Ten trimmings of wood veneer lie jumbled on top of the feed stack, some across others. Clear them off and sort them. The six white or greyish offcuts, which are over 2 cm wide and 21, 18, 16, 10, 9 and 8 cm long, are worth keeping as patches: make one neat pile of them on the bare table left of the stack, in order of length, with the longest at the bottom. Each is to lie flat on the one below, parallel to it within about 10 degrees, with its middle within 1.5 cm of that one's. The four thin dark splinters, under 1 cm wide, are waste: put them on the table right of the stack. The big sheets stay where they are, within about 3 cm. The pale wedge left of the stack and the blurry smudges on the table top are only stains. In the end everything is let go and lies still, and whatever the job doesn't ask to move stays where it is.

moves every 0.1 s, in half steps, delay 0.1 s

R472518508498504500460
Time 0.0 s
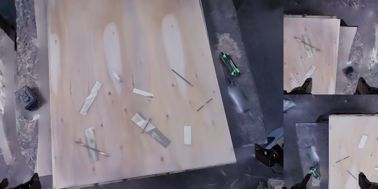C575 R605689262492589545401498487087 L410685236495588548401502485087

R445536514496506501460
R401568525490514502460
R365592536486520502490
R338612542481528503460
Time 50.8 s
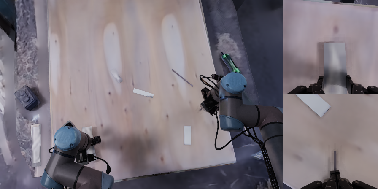C575 R581758311501600500438500579004 L443758264499600500402499478046

R534480491 L465478501
R523488495 L476486500
R513496496 L486492500
R507498497 L494496499
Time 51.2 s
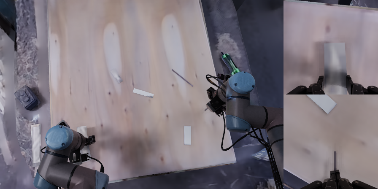C575 R586754310501600500438500579004 L438754264499600500402499478046

hold
hold
hold
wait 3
R533500493500482500490 L464500500500500500460
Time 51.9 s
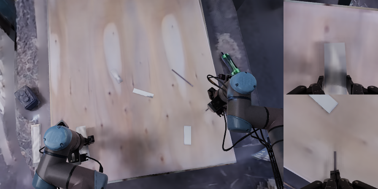C575 R586754309501600500438500579004 L437753264500600500402500478046

R567500484500464500496 L427500503500502500460
R605500476500432502496 L374500503500504500460
R632500470500406502496 L333500505500508500490
R645500468500388502496 L303500506500510500490
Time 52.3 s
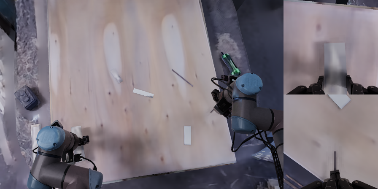C575 R593754308500600500428500569003 L430753264500600500402500479046

R651500465500376500496 L285500505500512500490
R662502462500372500496 L274502506500512500490
R672502460500370500496 L269502505500512500490
R681526457500396500496 L271522503500510500490
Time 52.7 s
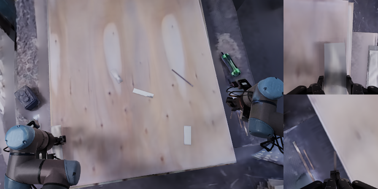C575 R609754304500600500406500534003 L409753265500600500402500482046

R687550456500424500496 L275542502500508500490
R653598463500452500496 L316590502
R618638472500474500496 L356634502
R574650481500486500496 L407648502
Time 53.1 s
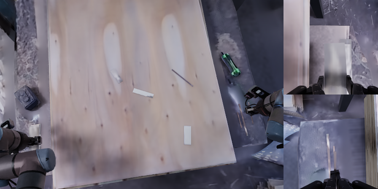C575 R632760299500600500400500491003 L380758266500600500401500487046

R542648488500494500496 L445652500
R521624493 L472630498
R509602495 L486608498
R504576499 L494580497
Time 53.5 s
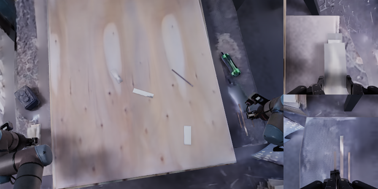C575 R639775297500600500401500487003 L371773266500600501401500487046

R502558498 L496560497
R500542500 L498544500
R500530500 L498532500
R500520500 L500522500
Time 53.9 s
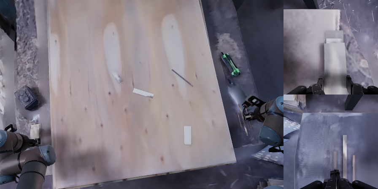C575 R639784297500600500401500487003 L370782266500600501401500487046

R500514500 L500514500
R500508500 L500508500
R500506500 L500506500
R500504500 L500504500
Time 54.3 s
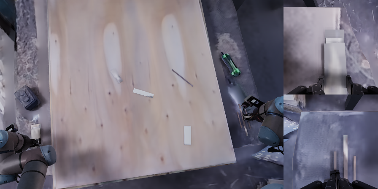C575 R639785297500600500401500487003 L370784266500600501401500487046

R500504500
hold
hold
hold
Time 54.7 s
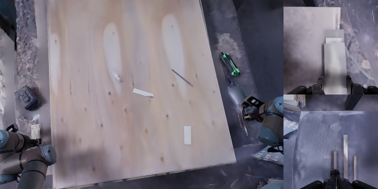C575 R639786297500600500401500487003 L370785266500600500401500487046

hold
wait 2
R500498500500500500515 L500500500500500500514
R500498500500500500515 L500498500500500500513
R500466500500500500515 L500464500500500500513
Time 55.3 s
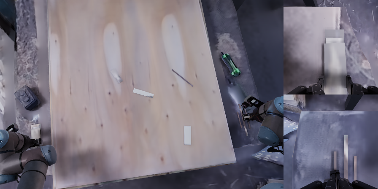C575 R639786297500600500401500487003 L370785266500600500401500487046

R500432500500500500515 L500430500500500500513
R500376502500500500513 L500372500500500500513
R502330502 L502326502
R471312520500492500500 L536310516500490500500
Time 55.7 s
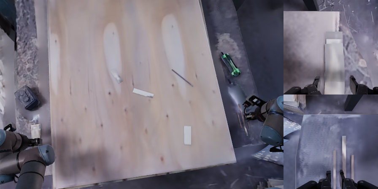C575 R639782297500600499401499487018 L370780266500600500401500487059

R440306535500484498500 L572308531500482500500
R391346562500472498500 L624350551500472500500
R354384583500464500500 L663390570500464500500
R325430598502458500500 L692434582500456500500
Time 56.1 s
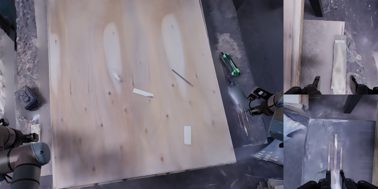C575 R633758301500600499402500482019 L378757269500600500402500481059

R307462608502452500500 L709464589500452500500
R296488612500448500500 L718484594502448500500
R292500616500446500500 L722496595502444500500
R290506617500444500500 L726504596500440500500
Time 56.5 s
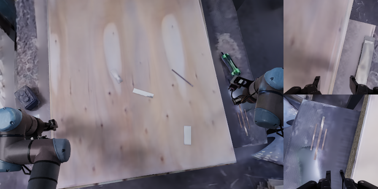C575 R611752313500600500407500463019 L401751280500600500407500462059

R288508617500444500500 L726506596500438500500
R288508617500444500500 L726506596500436500500
R288510617500446500500 L726506596500436500500
R294514614500452500500 L726506598500436500500
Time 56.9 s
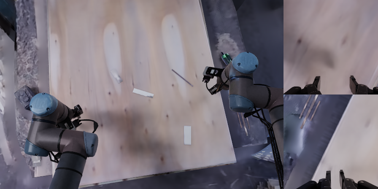C575 R586753327500600500418500443019 L428751292500600500420500440059

R299520611500458500500 L728508598500438500500
R332534591500468500500 L728508598500438500500
R363546574500476500500 L728508596500440500500
R408552548500484500500 L728508596500444500500
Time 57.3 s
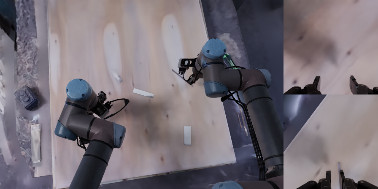C575 R563755341500600500429500429019 L455752304499600500438500421059

R441554529500490500500 L726508596500446500500
R467546517 L722512595500452498500
R482538509 L718516592500456498500
R491528505 L686530577500466498500
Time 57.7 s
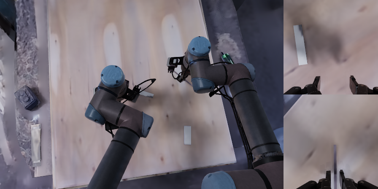C575 R555761345500600500433500426019 L482753316499600500457500409059

R495522503 L654542564500474500500
R498516500 L607550543498484500500
R498510500 L567554527498490500500
R498506500 L538548516
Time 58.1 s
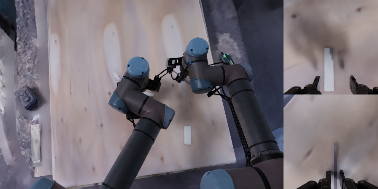C575 R554764346500600500433500426019 L501757324500600500469500405059

L519542507
L510530504
L506522503
L502516500
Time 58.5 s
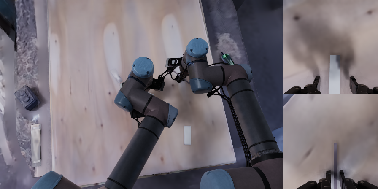C575 R554764346500600500433500426019 L504761325500600500470500405059

L502512500
L502508500
L502506500
L500504500
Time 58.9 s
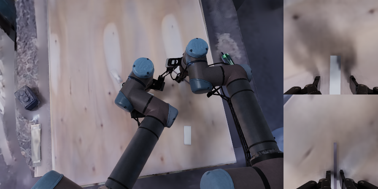C575 R554764346500600500433500425019 L505763325500600500470500405059

hold
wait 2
R500500500500500500485 L500500500500500500461
R500500500500500500485 L500500500500500500461
R500500500500500500485 L500500500500500500461
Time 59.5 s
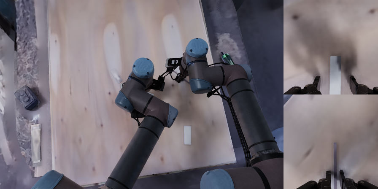C575 R554764346500600500433500425019 L505763325500600500470500405059

hold
R500500500500500500491 L500500500500500500468
L500500500500500500484
R500492500
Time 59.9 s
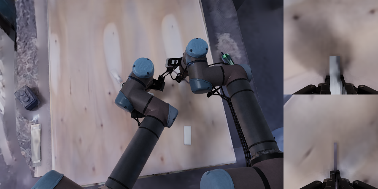C575 R554764346500600500433500425005 L505763325500600500470500405020

R500484500
R505466497 L498492498
R509448497 L498484498
R522438489 L494468497
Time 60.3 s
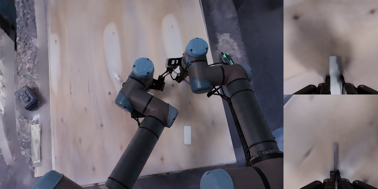C575 R554764345500600499433500425005 L505763325500600500470500405020

R535434485 L491450495
R541448482 L479438493
R544460480 L466434487
R533474485 L460446484
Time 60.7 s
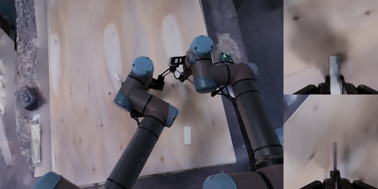C575 R556758344500600500433500425005 L504760325499600499470499405020

R524482490 L458458483
R515488494 L468472487
R509492497 L477482492
R506492499 L486488496
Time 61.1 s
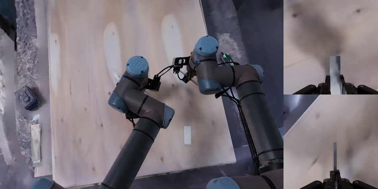C575 R560755342500600500433500425005 L500755323500600499470499405020

R504494501 L494490499
R502494500 L498492500
R502496500 L500492502
L500492502
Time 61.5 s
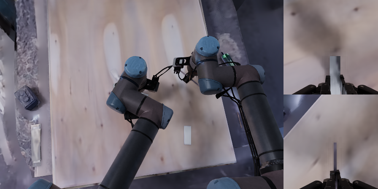C575 R560755342500600500433500425005 L498754322500600499470499405020

L500494502
hold
hold
hold
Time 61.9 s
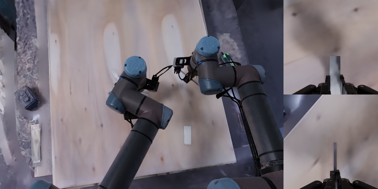C575 R560754342500600500433500425005 L498753322500600500470500405020

hold
hold
R531500483500506500490 L468502485500506500480
R562500467500512500495 L434502470500512500480
R610500442500524500495 L383502447500522500480
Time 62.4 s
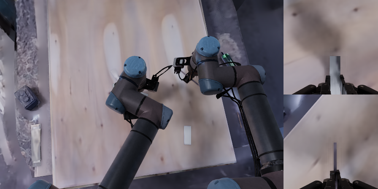C575 R561754341500600500433500426005 L497753322500600500470500405020

R648498422500536500495 L345502429500532500490
R676500408500548500495 L317502417500542500490
R692498398500556500495 L299502410500550500490
R699500393500562500495 L292502405500558500490
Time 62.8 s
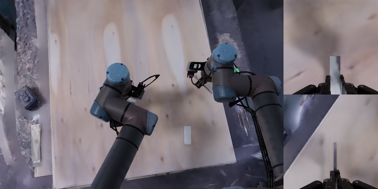C575 R577754333500600500424500435004 L481753315500600500459500409020

R701500391500566500495 L288502403500564502490
R703500390500568500495 L286502402500568502490
R703500390500568500495 L286502402500570502490
R703500390500562500495 L286502402500572500490
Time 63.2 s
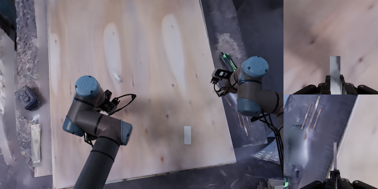C575 R602754321500600500409500458004 L455753304500600500437500423020

R703500390500558500495 L287502400500574500490
R699520391500544500495 L287502400500572500490
R694540394500532500495 L287504400500572500490
R657590413500520500495 L287504400500568500490
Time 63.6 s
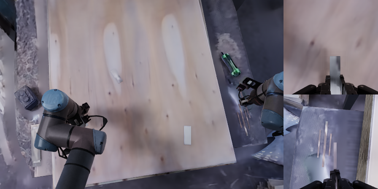C575 R626755308500600500402500480004 L430753292500600500417500445020

R622632432500512500495 L287504400500566500490
R578648455500506500495 L287502400500560500490
R545654473 L287502400500556500490
R523630485 L288518403498544500490
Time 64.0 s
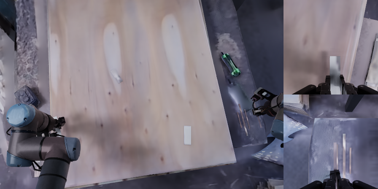C575 R642768299500600500401500487004 L404753281500600501405500470020

R511606492 L292534403498534500490
R505580495 L326582419498522500490
R503560496 L360626434500512500490
R500544498 L408646455500506500490
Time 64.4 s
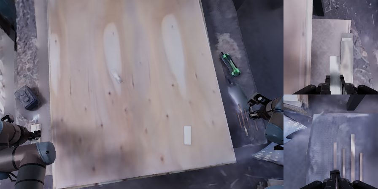C575 R644781298500600500401500487004 L380757270500600501401500485020

R500532498 L444652471
R500522498 L471630481
R500514498 L485610490
R500510498 L495584493
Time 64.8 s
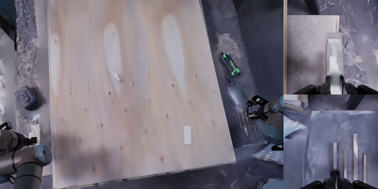C575 R644785298500600500401500487004 L371773266500600501401500487020

R500506498 L499564496
R500504500 L501546496
L501534496
L501524496
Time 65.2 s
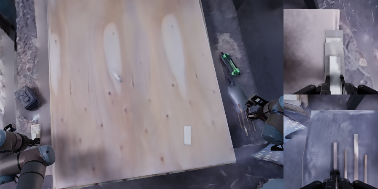C575 R644786298500600500401500487004 L370781266500600501401500487020

L501516496
L501512496
L501508496
L500506498
